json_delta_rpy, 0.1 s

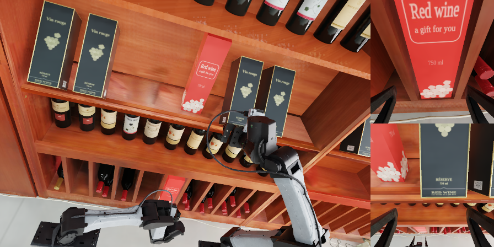R 268 -202 801, 90 1 -43, 1 -100 1, 97. L 284 -94 123, 97 0 -23, -1 -100 -4, 97. Camera -303 130 1324, 71 -18 -68, 2 -96 27

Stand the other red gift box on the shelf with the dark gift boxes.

{"right": {"grip": 1.00}, "left": {"position": {"x": 1.4, "y": 0.1, "z": 0.0}, "grip": 1.00}}
